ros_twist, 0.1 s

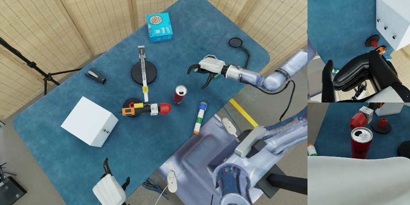R 377 -126 154, 3 82 -58, 100 1 7, 88, tips -31 74 133, -42 146 141, -30 76 72, -48 78 65, -63 79 55. L 294 403 201, 39 -59 -71, 90 10 42, 105, tips 16 66 138, 28 158 139, 28 79 84, 44 75 72, 59 76 62. Camera 242 261 920, 22 -19 -96, -65 -76 0

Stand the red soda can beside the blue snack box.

right_twist: {linear: {x: 0.027, y: 0.151, z: 0.019}, angular: {x: 0.17, y: 0.13, z: 0.07}}
right_gripper: {position: 0.085}
right_thumb: {thumb_x: 0.000, thumb_y: 0.000, thumb_z: 0.000}
right_index: {index_x: 0.000, index_y: 0.000, index_z: 0.000}
right_middle: {middle_x: 0.000, middle_y: 0.000, middle_z: 0.000}
right_ring: {ring_x: 0.000, ring_y: 0.000, ring_z: 0.000}
right_little: {little_x: 0.000, little_y: 0.000, little_z: 0.000}
left_twist: {linear: {x: 0.000, y: 0.000, z: 0.000}, angular: {x: 0.00, y: 0.00, z: 0.00}}
left_gripper: {position: 0.105}
left_thumb: {thumb_x: 0.000, thumb_y: 0.000, thumb_z: 0.000}
left_index: {index_x: 0.000, index_y: 0.000, index_z: 0.000}
left_middle: {middle_x: 0.000, middle_y: 0.000, middle_z: 0.000}
left_ring: {ring_x: 0.000, ring_y: 0.000, ring_z: 0.000}
left_little: {little_x: 0.000, little_y: 0.000, little_z: 0.000}
